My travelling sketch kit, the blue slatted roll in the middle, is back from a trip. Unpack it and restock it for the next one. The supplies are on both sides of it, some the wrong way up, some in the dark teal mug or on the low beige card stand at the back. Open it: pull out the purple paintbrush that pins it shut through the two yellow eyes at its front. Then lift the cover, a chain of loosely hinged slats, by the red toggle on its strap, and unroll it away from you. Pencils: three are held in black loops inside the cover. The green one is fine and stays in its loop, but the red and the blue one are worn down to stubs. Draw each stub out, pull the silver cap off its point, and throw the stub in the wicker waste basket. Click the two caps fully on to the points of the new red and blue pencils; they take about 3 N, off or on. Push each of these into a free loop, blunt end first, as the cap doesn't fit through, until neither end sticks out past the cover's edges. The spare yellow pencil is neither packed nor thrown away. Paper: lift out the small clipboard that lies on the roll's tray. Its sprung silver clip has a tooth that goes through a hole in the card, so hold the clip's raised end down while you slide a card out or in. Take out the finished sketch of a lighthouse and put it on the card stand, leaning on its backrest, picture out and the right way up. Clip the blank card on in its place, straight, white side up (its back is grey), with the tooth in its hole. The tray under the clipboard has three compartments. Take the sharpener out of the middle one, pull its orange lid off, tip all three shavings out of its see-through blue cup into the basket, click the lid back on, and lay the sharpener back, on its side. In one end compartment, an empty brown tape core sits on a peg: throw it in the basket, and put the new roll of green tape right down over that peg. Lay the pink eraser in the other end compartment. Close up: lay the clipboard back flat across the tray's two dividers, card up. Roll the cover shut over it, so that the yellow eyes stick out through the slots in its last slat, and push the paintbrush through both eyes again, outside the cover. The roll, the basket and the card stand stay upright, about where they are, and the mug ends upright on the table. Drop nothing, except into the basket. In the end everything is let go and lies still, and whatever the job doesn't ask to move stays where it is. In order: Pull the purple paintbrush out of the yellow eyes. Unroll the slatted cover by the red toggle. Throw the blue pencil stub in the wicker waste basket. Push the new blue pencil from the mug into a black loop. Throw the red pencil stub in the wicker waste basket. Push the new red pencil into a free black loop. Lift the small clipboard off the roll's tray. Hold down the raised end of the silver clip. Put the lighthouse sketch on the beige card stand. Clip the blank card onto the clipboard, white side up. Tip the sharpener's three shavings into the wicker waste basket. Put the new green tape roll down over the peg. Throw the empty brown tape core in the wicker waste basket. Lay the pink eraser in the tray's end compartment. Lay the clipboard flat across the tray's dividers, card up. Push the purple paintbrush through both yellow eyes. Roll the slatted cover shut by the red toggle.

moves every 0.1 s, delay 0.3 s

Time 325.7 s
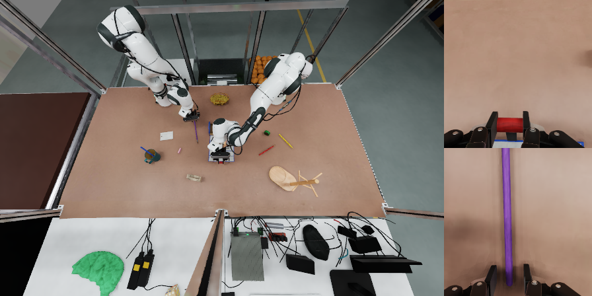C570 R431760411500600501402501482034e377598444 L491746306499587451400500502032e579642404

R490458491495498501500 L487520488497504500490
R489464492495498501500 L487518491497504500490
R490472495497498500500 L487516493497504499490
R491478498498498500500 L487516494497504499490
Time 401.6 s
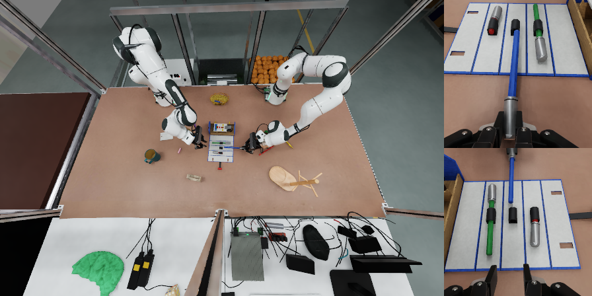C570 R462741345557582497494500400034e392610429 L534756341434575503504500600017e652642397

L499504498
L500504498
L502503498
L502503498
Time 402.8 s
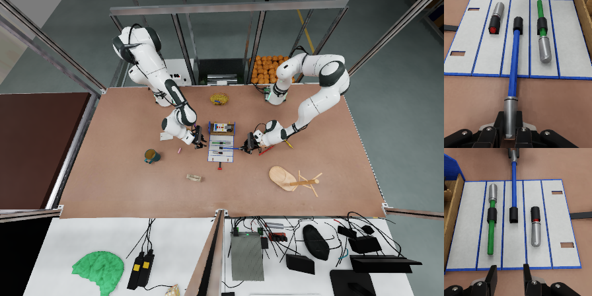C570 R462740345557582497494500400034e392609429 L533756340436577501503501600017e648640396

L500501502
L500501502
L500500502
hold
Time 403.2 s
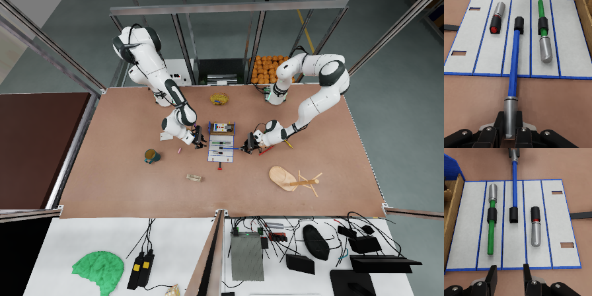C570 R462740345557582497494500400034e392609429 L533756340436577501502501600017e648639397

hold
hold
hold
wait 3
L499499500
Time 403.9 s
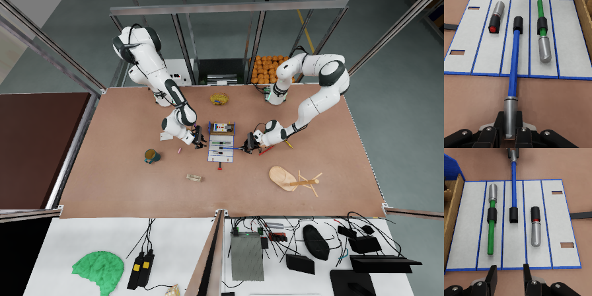C570 R462740345557582497494500400034e392609429 L533757341436577501502500600017e648639396

L497499500
L496500500
L495500500
L494500500
L493500500
L493500500
L493501499
L495501498
L497501498
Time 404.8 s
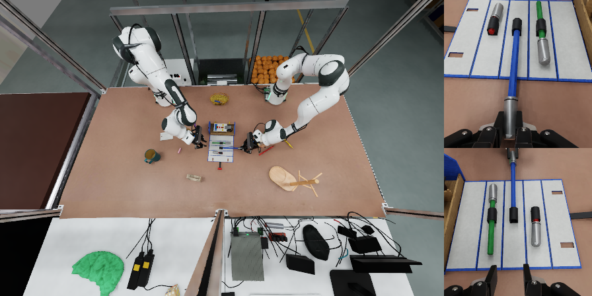C570 R462740345557582497494500400034e392609429 L532756341436577502503500600017e647639396

L498501497
L499501497
L499501497
L499501497
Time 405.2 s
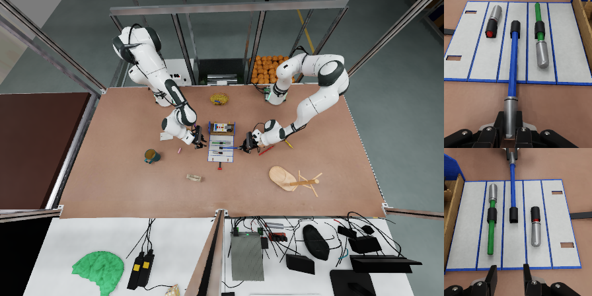C570 R462740345557582497494500400034e392609429 L531756342436577502503500600017e646639396

L499501497
L499501497
L499501497
L499501498
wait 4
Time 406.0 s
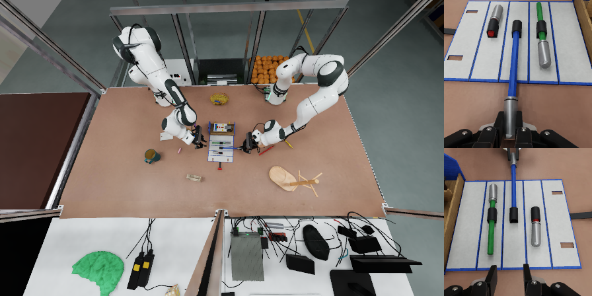C570 R462740345557582497494500400034e392609429 L531757341436577501503501600017e645639396

R500500492 L490502498501499501490
R500500484 L479504497
R499500469 L470504497
R499501457 L463505497
R499504461 L460505499
R500508471 L460505499
R502511483 L463505500501499503490
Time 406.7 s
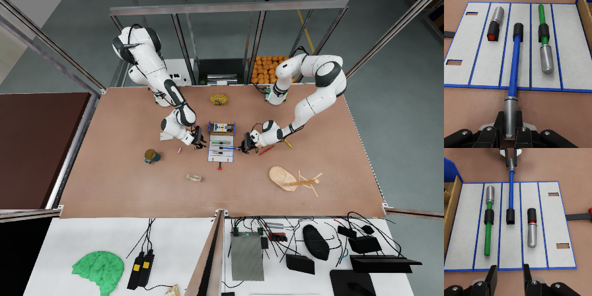C570 R462739342558581496494500400034e392610429 L526757341436577501502500600017e642640395

R503511491 L466506500501499503490
R503509493 L473506500501499503490
R503507494 L478506499501499503490
R503506494 L483505501501499503490
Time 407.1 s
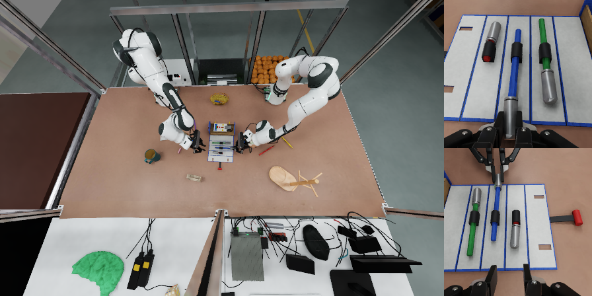C570 R461739336559581496494499400034e392612425 L514757342437577501503501600017e632640392

R502505495 L486504502501500503490
R501504497 L490504502502499503490
R499502499 L493504500502499503490
L494504500502499502490
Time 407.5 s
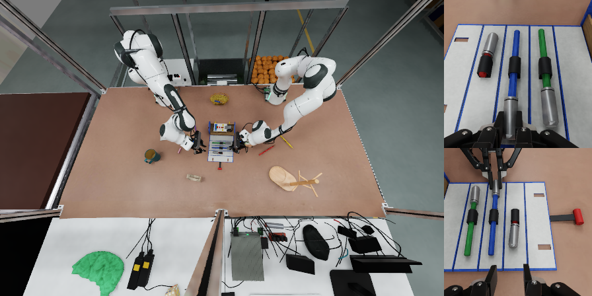C570 R462740334557582497494500400034e393613424 L509757342436577501503501600017e628641391

R499498501 L495504500
R499497501 L495504500501499502517
R500497502 L495504500501500502517
R500498502 L495504500501500502517
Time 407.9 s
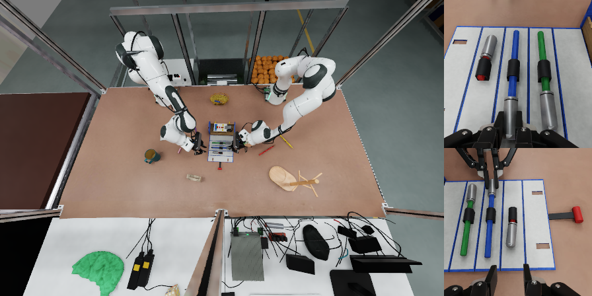C570 R462741334557582497494500400034e394614423 L508757342436577501503501600017e628641391

R500498502 L496503500501500502509
R500498502 L497502500
R500498502
R500498502
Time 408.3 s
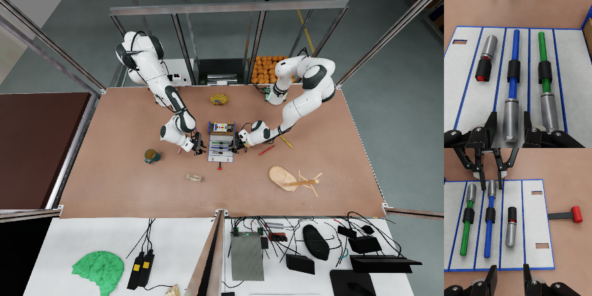C570 R462741333557582497494500400034e394614423 L507758342436577502502500600034e628642391

R499498502
R499498501 L501499501
R499498501 L502499501
R499498501 L502499501
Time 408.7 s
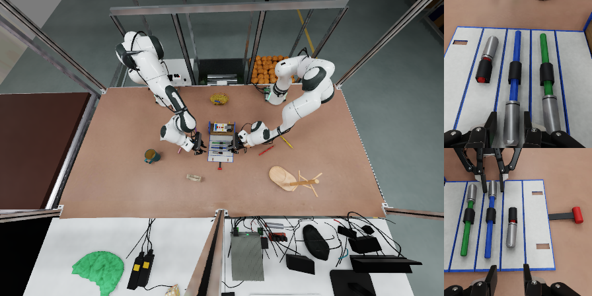C570 R462741334557582497494500400034e394614424 L507758342435576502502499600034e628643390

R499498502 L509488501
R499498502 L516476501
R499498502 L521465496499502497500
R499499502 L525461494500503493500
R499500502 L526464494500504490500
R499501502 L526472492499503489500
R499501503 L523480489499502490500
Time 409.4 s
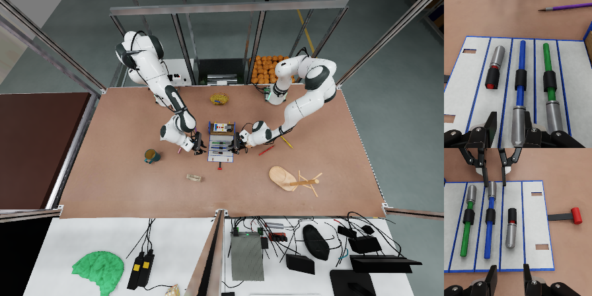C570 R462740333557582497494500400034e394614424 L508751339433574502502499600034e631641392

R499501502 L521487488500501492500
L518491489501500493500
L516493491502500494500
L514494492502500495500
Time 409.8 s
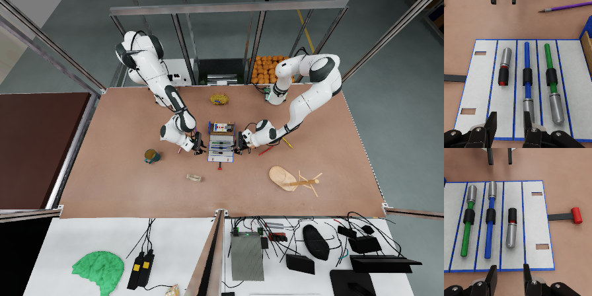C570 R462741334557582497494500400034e393614424 L513743335438578502506501600034e633635395

L513494493501500495500
L513494494501500495500
L513494495501500495500
L513494495501500495500
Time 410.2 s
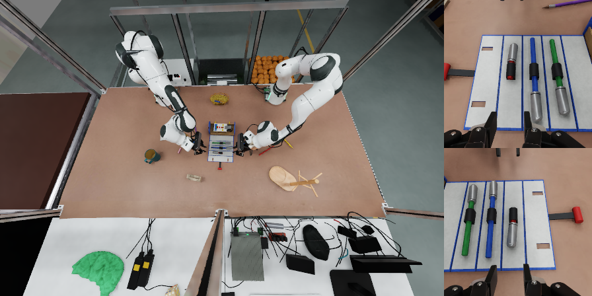C570 R462741334557582497494500400034e393614424 L516742332439580503506500600034e633634395

L511494497500500496500
L510495499500500496500
L509496501500500496500
L508496502500501496500
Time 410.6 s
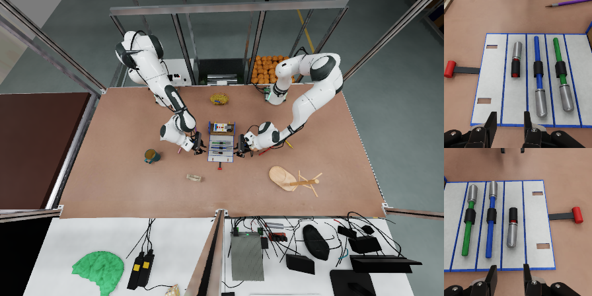C570 R462740334557582497494500400034e393614424 L517741330440580503505500600034e634634395

L508496502500501496500
L508496502500501496500
L508496502500500496500
L507497501500500497500
L505499501
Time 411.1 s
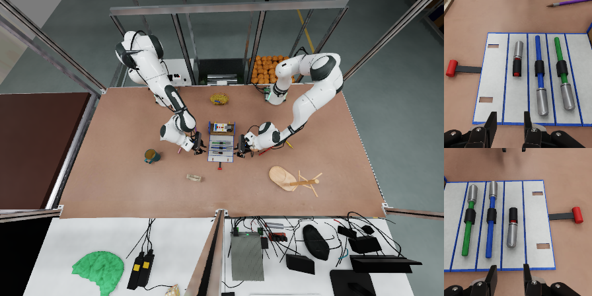C570 R462740334557582497494500400034e393614424 L517741330440580503506500600034e634634396

L503502502
L502504502
L500504503
L499503503
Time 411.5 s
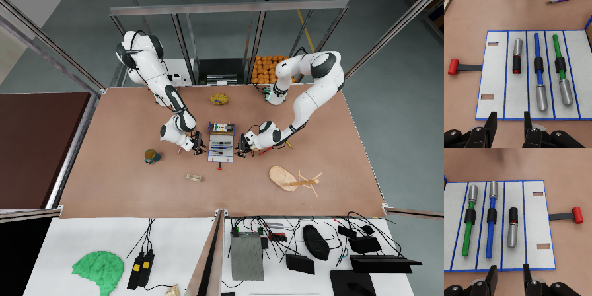C570 R462740334557582497494500400034e393614424 L519739329443582503507501600034e633631397

L498501501
L497499500
L498499499
L498499499
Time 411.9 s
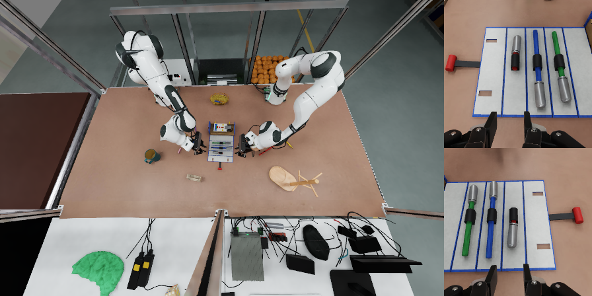C570 R462740334557582497494500400034e393614424 L520741330443582504507500600034e633631397

L498499499
L498499499
L498499499
hold
hold
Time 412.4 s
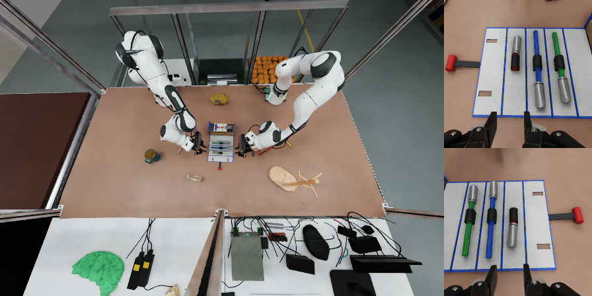C570 R462740334557582497494500400034e393614424 L520740330443582504506500600034e633631397

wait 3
R510508499
R520517499
R531526498
R535533494
R536535489
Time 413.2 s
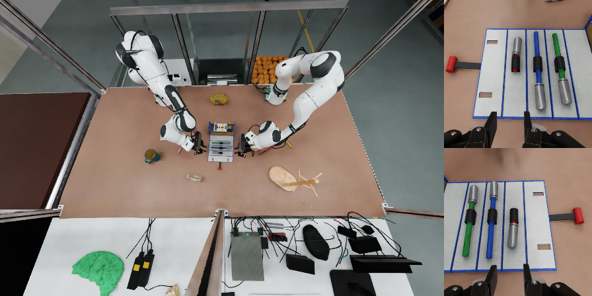C570 R463741335557582497495500400034e394614424 L519740330443582504506500600034e633631397

R532530486
R528527484500503498500
R525523484500503498500
R522520484499503498500
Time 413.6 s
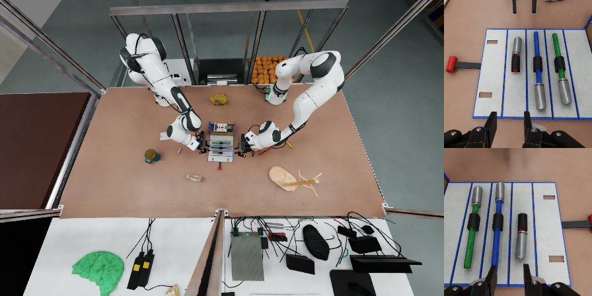C570 R470747337556583498497500400034e397618422 L519740330443582504506500600034e633631397

R520518485499503498500
R518517487499503498500
R517516489500503498500
R516516490500503498500
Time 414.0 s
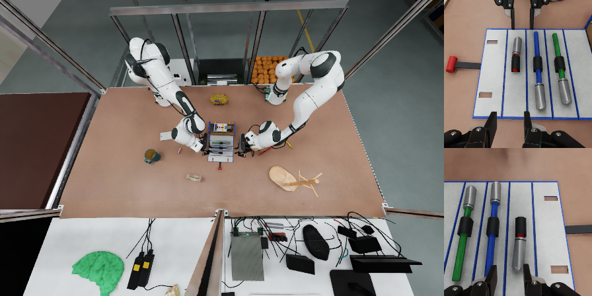C570 R474752336556583498496500400034e400622419 L519740330443582504506500600034e633631397

R514515490500503498500
R514514490
R514514490
R513512490
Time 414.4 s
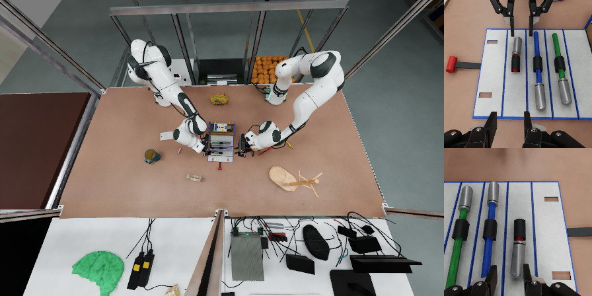C570 R476754336556583498496500400034e401624418 L519740330443582504506500600034e633631397

R512511490
R511510490
R510509490
R509508491
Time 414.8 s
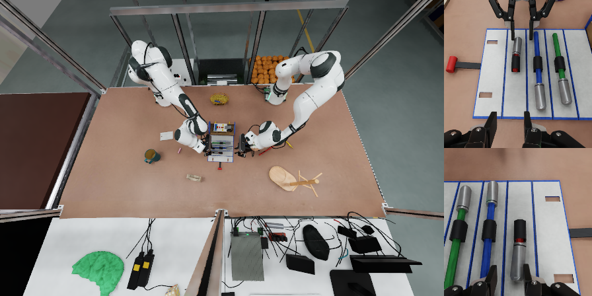C570 R477755336556583498496501400034e402625418 L519740330443582503506500600034e633631397

R506507493
R503504495
R500500497
R498498499
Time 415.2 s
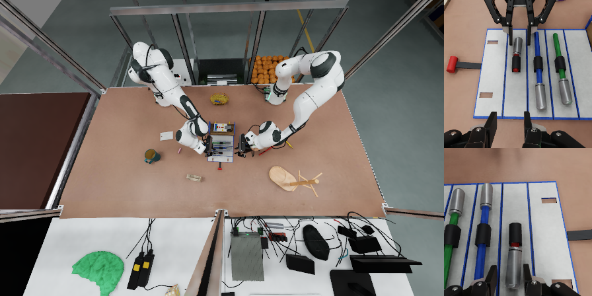C570 R479758334557582497493501400034e403628417 L519740330443582503506500600034e633631397

R497498501
R498498502
R499498503
R499498503
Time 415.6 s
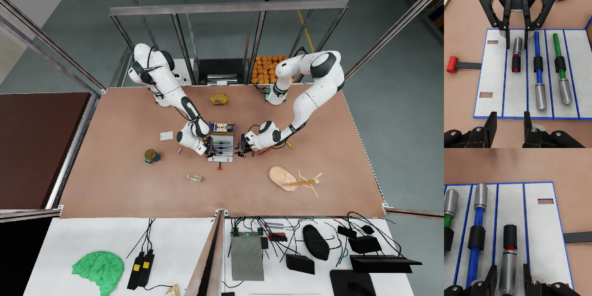C570 R480758333557582496493500400034e404629416 L519740330443582503506500600034e633631397

R499498503
R498498502
R498498502
R498498502
R499498503
R499498503
R499498503500499500466 L498491507502496502500
R499498503500499500466 L496480513505492504500
R499498503501499500468 L491471523505490505500
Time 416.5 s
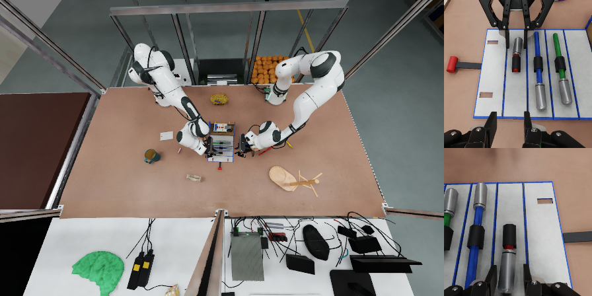C570 R480758332557582496493500400034e404629416 L519740330443582503506500600034e633631397

R498499503501500500483 L490465533505490505500
R498499503501500500483 L492468536504491504500
R498499503501500500483 L492473540502494501500
R499499503 L490477542500496498500
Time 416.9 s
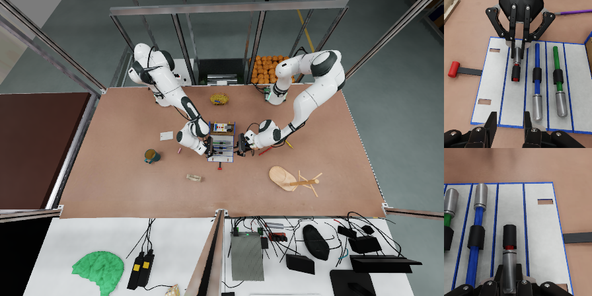C570 R480758332557582496494500400017e404629416 L515734333439579503498494600034e633629399

R499499502 L487478544499498497500
L492484533499499497500
R496497503 L490485532498501496500
R492495505 L487487532496502495500
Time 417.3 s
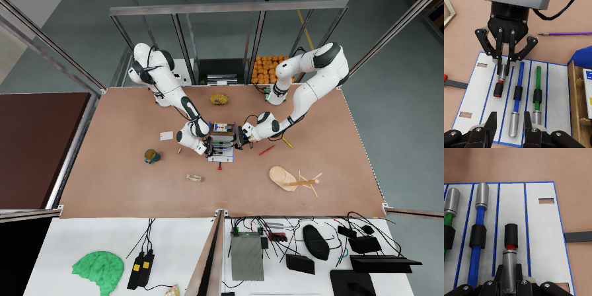C570 R479758333557582496494500400017e404629417 L510727344438578503493491599034e633622403

R489493507501499499490 L482486535496503494500
R483493507 L476487538494506492500
R478493507 L474488539493509490500
R477494506 L476490536492511488500
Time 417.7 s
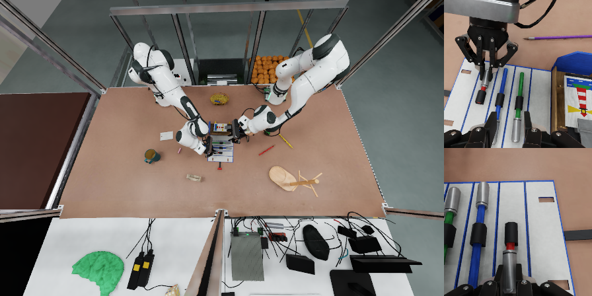C570 R478757334557582496493500400017e403627417 L505723353440580504495492600034e628617408

R473493508500499500490 L488494523493508490500
R472491510500499501490 L499497507495504493500
R473483519500498502490 L506499496496501495500
R474476526500497503490 L509502492497501497500
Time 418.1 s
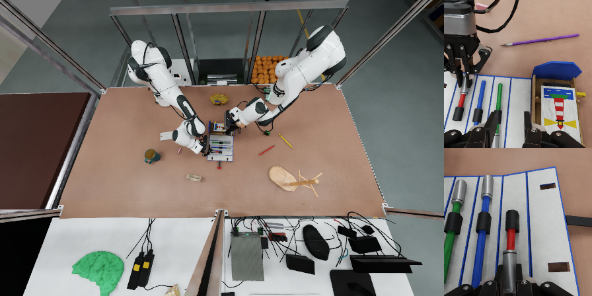C570 R471756335557582497494501400017e400624418 L495720366447584505505496600034e621612413

R475470531501496503490 L508503493498501498500
R481474526500496503490 L505502496
R480474527501496504490 L504500497
R479475529501496505490 L502499498
